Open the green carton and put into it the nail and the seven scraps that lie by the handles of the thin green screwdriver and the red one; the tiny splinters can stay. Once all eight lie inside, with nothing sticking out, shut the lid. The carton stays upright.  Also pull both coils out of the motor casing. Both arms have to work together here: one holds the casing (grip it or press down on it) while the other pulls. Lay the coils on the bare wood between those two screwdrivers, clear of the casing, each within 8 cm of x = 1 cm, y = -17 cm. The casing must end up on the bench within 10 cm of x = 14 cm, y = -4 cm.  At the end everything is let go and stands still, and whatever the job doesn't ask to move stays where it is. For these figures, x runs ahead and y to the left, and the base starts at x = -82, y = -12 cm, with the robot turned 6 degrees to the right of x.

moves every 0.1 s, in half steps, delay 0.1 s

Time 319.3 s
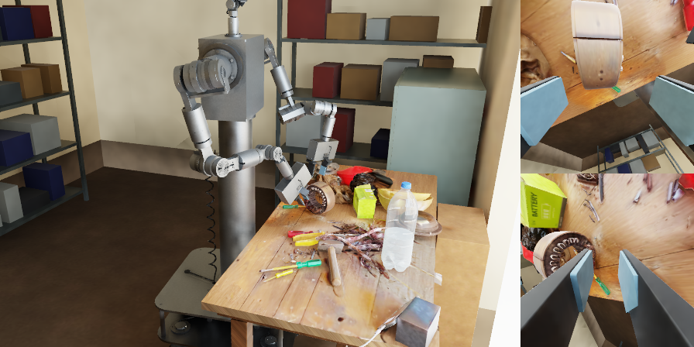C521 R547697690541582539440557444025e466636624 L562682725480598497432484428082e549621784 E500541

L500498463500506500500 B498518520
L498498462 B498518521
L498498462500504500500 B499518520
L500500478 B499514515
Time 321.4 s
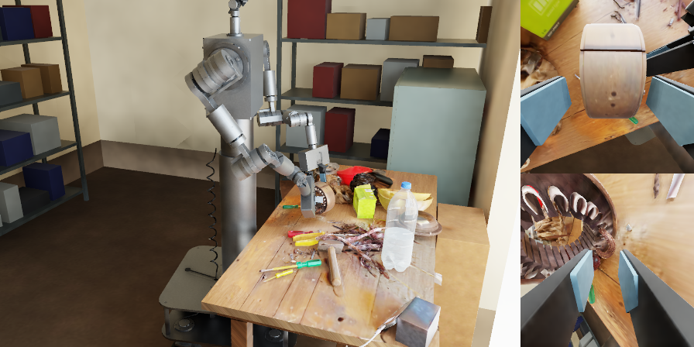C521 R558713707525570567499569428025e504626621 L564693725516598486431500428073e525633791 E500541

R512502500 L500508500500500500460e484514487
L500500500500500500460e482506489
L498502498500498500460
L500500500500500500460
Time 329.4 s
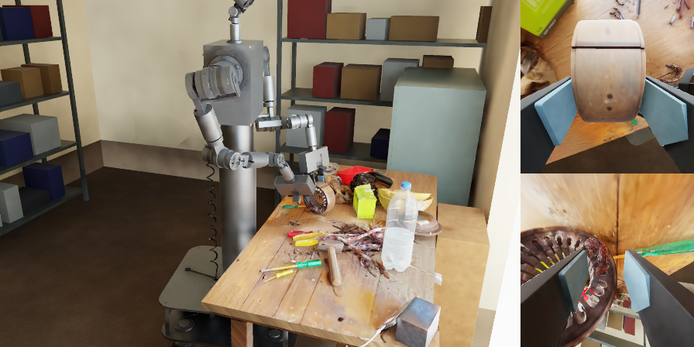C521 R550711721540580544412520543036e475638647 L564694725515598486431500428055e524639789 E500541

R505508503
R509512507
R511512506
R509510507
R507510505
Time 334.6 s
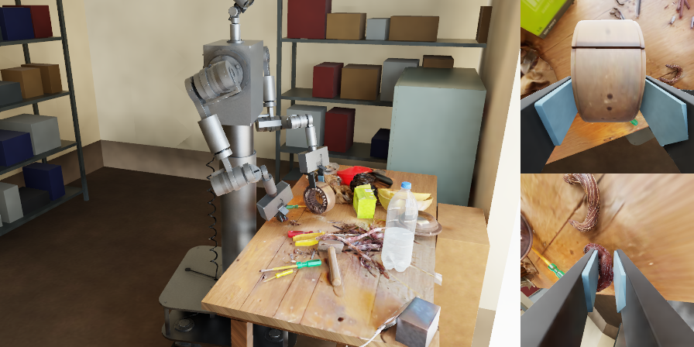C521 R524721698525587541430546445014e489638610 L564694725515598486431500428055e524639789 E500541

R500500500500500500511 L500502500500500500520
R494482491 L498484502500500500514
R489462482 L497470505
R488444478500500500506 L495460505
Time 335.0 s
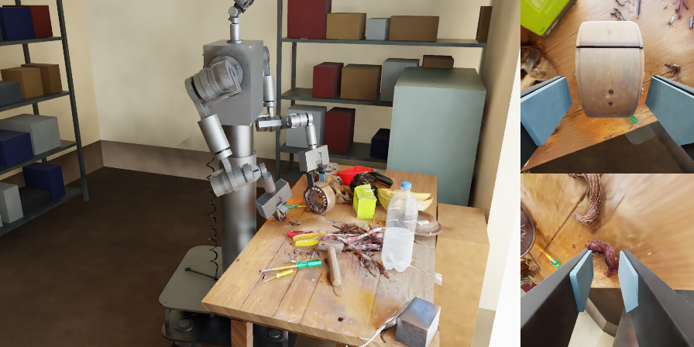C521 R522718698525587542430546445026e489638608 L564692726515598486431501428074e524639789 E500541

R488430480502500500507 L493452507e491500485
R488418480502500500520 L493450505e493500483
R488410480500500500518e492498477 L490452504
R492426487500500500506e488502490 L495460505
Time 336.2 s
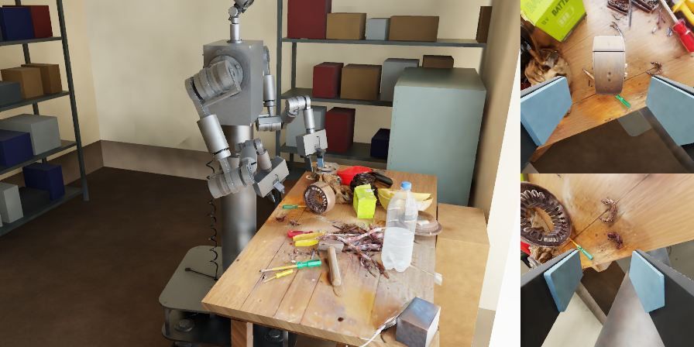C521 R519692692525587542430547446049e488637600 L561675728516598486431500428074e524638785 E500541

hold
hold
hold
hold
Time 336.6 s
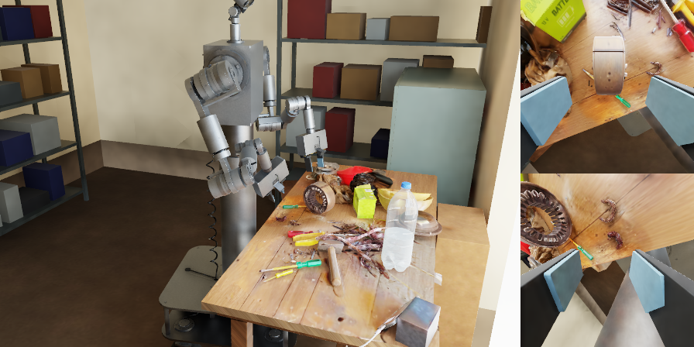C521 R519692692525587542430547446049e488637600 L561675728516598486431500428074e524638785 E500541

hold
hold
hold
hold
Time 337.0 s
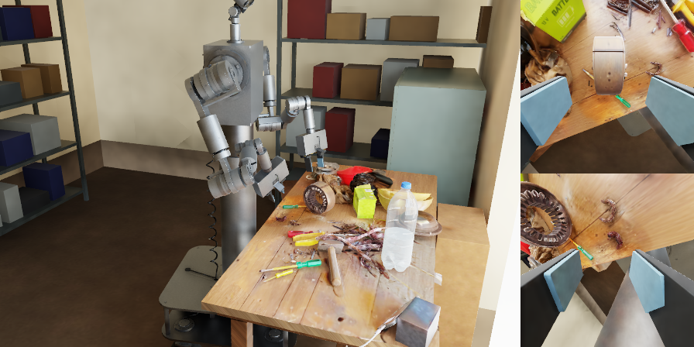C521 R519692692525587542430547446049e488637600 L561675728516598486431500428074e524638785 E500541

done
